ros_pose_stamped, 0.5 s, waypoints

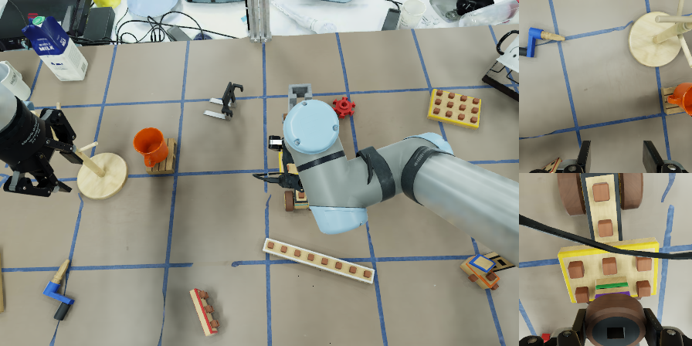R 549 -85 121, 38 -2 -92, 10 99 2, 51. L 417 322 309, 0 0 -100, 99 -17 0, 49. Camera 177 -20 802, 42 4 -91, -2 -100 -5
right_pose: {position: {x: 0.5489, y: -0.0848, z: 0.1207}, orientation: {x: 0.051, y: 0.979, z: -0.002, w: 0.196}}
right_gripper: {position: 0.0514}
left_pose: {position: {x: 0.4168, y: 0.3217, z: 0.3085}, orientation: {x: -0.765, y: -0.644, z: 0.000, w: 0.000}}
left_gripper: {position: 0.0491}

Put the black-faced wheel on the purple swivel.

right_pose: {position: {x: 0.5477, y: -0.0856, z: 0.1142}, orientation: {x: 0.051, y: 0.980, z: -0.004, w: 0.192}}
right_gripper: {position: 0.0112}
left_pose: {position: {x: 0.4168, y: 0.3217, z: 0.3084}, orientation: {x: -0.765, y: -0.644, z: 0.000, w: 0.000}}
left_gripper: {position: 0.0493}
